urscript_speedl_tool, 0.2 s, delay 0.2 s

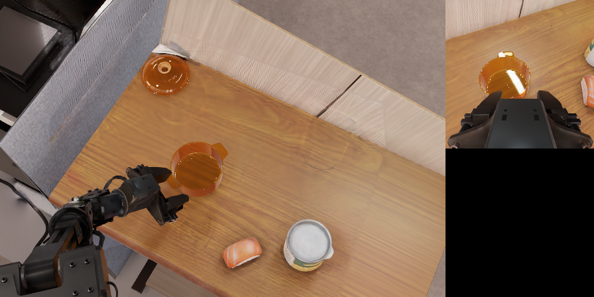R -78 796 310, 68 58 45, 55 0 -83, 40. Camera 870, 0 90 43, 100 0 0

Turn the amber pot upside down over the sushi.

speedl(in_tool([-0.008, -0.029, -0.002, 0.04, 0.21, -0.01]), a=5)
rq_move(61)
